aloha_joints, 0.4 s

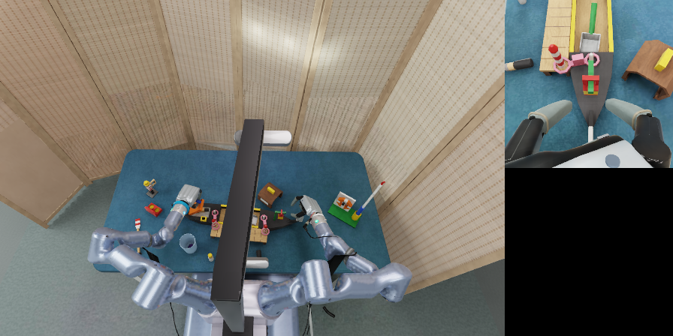R joints 4 -73 54 -125 -14 37 -57, 378 -223 178, 4 66 -75, 100 -8 -3, 35, tips 3 70 132, 5 128 139, -7 87 84, -25 86 81, -44 91 80. L joints -31 -73 -29 -110 36 50 60, 433 218 126, 10 -20 -97, 97 -20 14, 15, tips -1 74 134, 1 114 141, 11 83 87, 29 83 82, 48 89 80. Camera -164 -31 1333, 55 0 -83, 2 -100 2
[-0.547, -1.280, -0.499, -1.924, 0.636, 0.879, 1.053, 0.15, -0.001, 0.074, 0.134, 0.001, 0.114, 0.141, 0.011, 0.083, 0.087, 0.029, 0.083, 0.082, 0.048, 0.089, 0.080, 0.071, -1.272, 0.939, -2.190, -0.241, 0.643, -0.987, 0.35, 0.003, 0.070, 0.132, 0.005, 0.128, 0.139, -0.007, 0.087, 0.084, -0.025, 0.086, 0.081, -0.044, 0.091, 0.080]

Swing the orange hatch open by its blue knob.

[-0.271, -1.284, -0.752, -1.718, 1.161, 0.433, 0.437, 0.00, -0.001, 0.074, 0.134, 0.001, 0.114, 0.141, 0.011, 0.083, 0.087, 0.029, 0.083, 0.082, 0.048, 0.089, 0.080, 0.071, -1.272, 0.939, -2.190, -0.241, 0.643, -0.987, 0.40, 0.003, 0.071, 0.132, 0.005, 0.128, 0.139, -0.007, 0.087, 0.084, -0.025, 0.086, 0.081, -0.044, 0.091, 0.080]
